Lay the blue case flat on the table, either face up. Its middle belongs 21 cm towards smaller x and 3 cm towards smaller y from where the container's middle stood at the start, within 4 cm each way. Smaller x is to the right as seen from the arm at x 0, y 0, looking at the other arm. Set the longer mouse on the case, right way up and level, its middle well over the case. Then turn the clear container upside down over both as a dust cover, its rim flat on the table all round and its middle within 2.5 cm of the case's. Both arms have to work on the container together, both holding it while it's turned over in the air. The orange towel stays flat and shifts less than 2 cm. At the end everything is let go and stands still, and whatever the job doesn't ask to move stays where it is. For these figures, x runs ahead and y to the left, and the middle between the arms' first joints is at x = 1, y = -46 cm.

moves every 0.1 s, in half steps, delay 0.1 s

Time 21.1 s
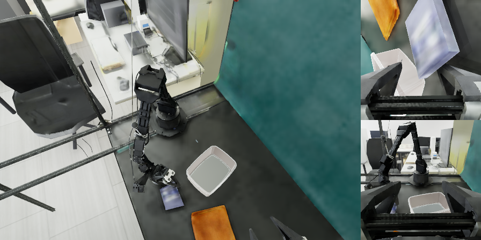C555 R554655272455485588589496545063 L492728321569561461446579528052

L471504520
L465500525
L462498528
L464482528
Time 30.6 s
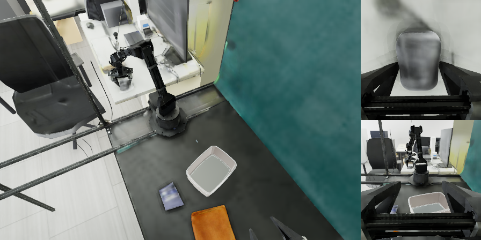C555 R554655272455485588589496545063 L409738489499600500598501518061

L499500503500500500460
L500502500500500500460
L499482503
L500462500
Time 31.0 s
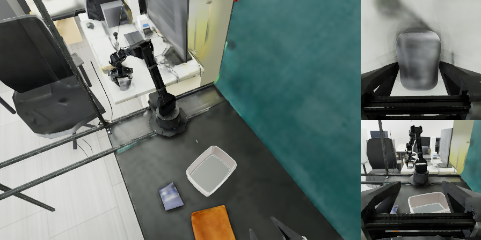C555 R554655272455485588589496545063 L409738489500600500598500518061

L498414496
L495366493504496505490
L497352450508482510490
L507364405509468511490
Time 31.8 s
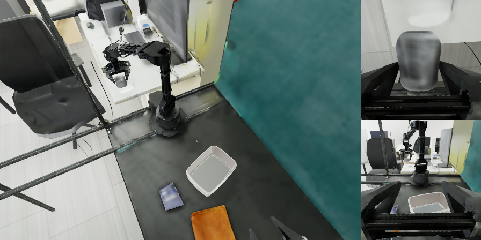C555 R554655272455485588589496545063 L414708464496600503590502544061

L572456352506438509490
L572462352506430509490
L565470353505416507490
L559476353506408504490
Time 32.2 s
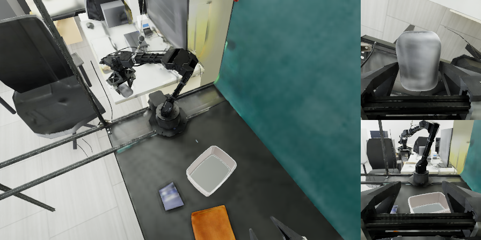C555 R554655272455485588589496545063 L427698434488599503559505580061

L548486362505402502490
L538494370504398500490
L526500377504400498490
L519506378504400498490
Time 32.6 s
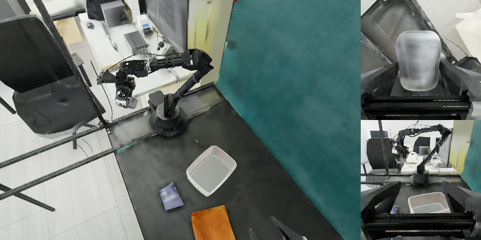C555 R554655272455485588589496545063 L433695410485599498501502600061

L516510370505400496490
L513514363505400496490
L514512348505400496490
L518510337504402498490
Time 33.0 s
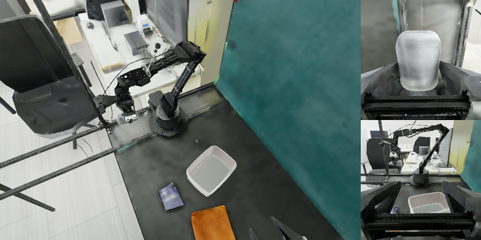C555 R554655272455485588589496545063 L436697390489599494448499586061

L531510332506408498490
L540512333505414496490
L555512337503420497490
L565512340504426498490
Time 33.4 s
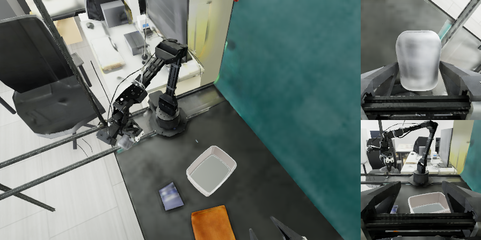C555 R554655272455485588589496545063 L442700361495600494410498544061

L581512348504430498490
L594512354504432498490
L610512367504434498490
L618514376504436498490
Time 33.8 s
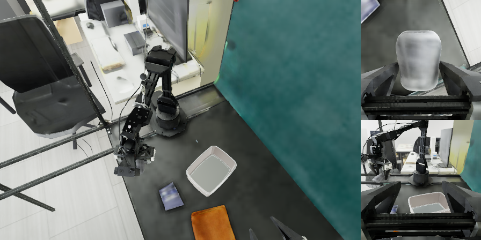C555 R554655272455485588589496545063 L457703335498600498400498501061

L630516389501440497490
L634518400501444497490
L613528426501456497490
L590536446499466498490
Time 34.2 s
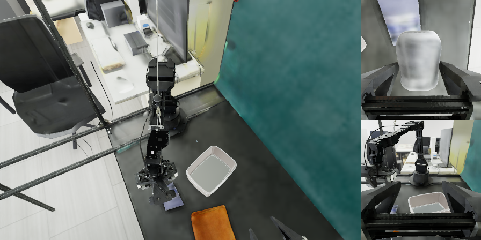C555 R554655272455485588589496545063 L479708317500600501406500466061

L548536470497482499490
L518530482496492500490
L502514488
L498506496
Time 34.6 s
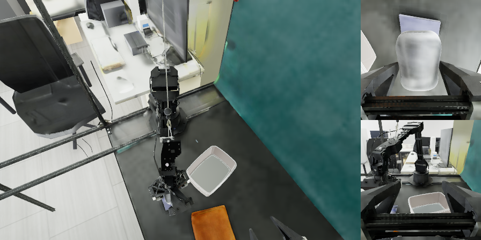C555 R554655272455485588589496545063 L488714311500600501410500455061

hold
hold
hold
hold
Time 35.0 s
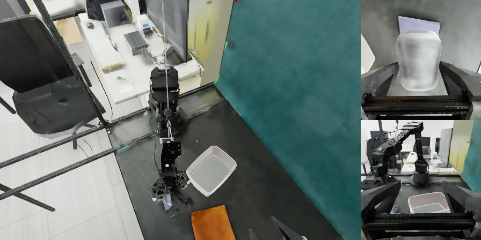C555 R554655272455485588589496545063 L488715311500600501411500455061

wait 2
L497496499
L497496499
L499496498
L499496498
L499496498
L500506500
L500516500497500499490
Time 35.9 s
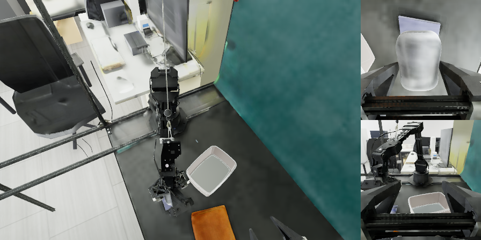C555 R554655272455485588589496545063 L488715311500600501411500455061

L501536502496498500490
L504554505496498500490
L504560505
L504562505504498500490
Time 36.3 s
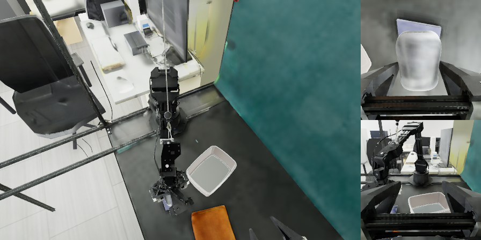C555 R554655272455485588589496545063 L488720311500600497411499454061

L504556505509498501490
L507548506509498501490
L505536507506498500490
L504528505
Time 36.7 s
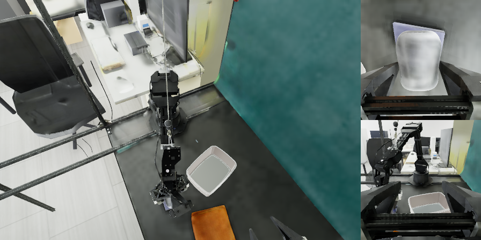C555 R554655272455485588589496545063 L488728311500600499411499454061

L506520504
L504518505
L503516507504500500514
L505516507
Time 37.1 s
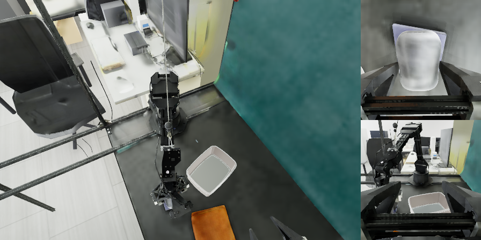C555 R554655272455485588589496545063 L488729311500600499411500454061

L502514506
L502510506
L503506503
L502504504
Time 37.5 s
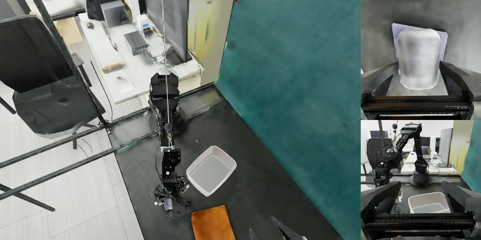C555 R554655272455485588589496545063 L488730311500600500411500454062

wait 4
L503494501
L502486499
R499498507503502492461 L502474499496500500500
R497498514506502487461 L502462495491500499500
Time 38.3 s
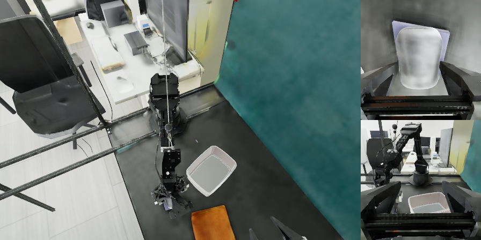C555 R554655273455485588589495545056 L488730312500600502411501454062

R493494531511506469475 L501442493489500500500
R492488544519508456494 L501432493487500499500
R488490561523506445500 L510412492487502499461
R487496570525504438500 L518398491486506497461
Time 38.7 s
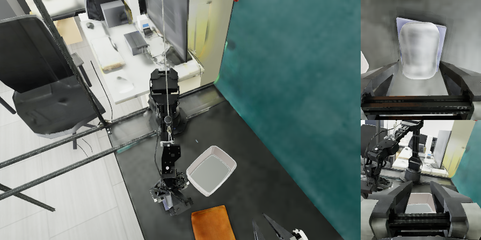C555 R553656278455489589587474541024 L488723313500600498411499454056

R485506575524502432500 L572412492466526481475
R483512576524498432500 L622430492448544467494
R484524578522494433500 L646448508443552454500
R487532581520492433500 L647456522445554445500
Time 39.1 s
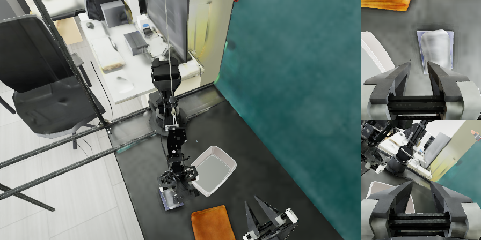C555 R550660293451498587563430534024 L505710313513595473403506476024

R494546580519488434500 L622458535453556437500
R495558578516482433500 L603456540457556431500
R502574575512478435500 L579456550464552428500
R507584571511474437500 L562454557467550425500
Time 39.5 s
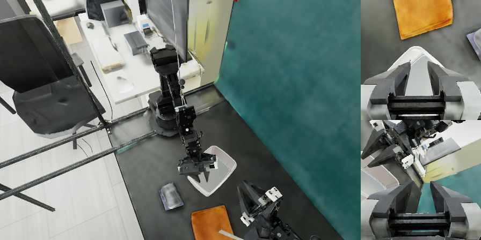C555 R548671306445511583530410531024 L524705320531578445408538502024

R513594559509470442500 L538454562472548421500
R519598553509470447500 L521454567476546419500
R520594539506470457500 L498456570478540418500
R520588529504472466500 L485458571478534420500
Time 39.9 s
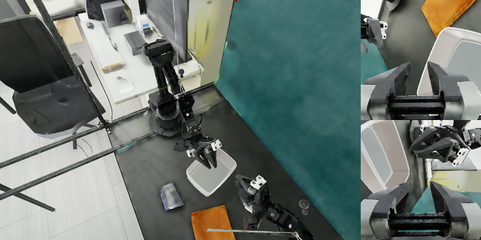C555 R551691316438530573489405530024 L531697332543549424442580519024

R515570516503480480500 L475464560481526432500
R510556509504488488500 L470472553486522443500
R504532505502494495500 L473484535491516461500
R504514505 L481490523494510474500
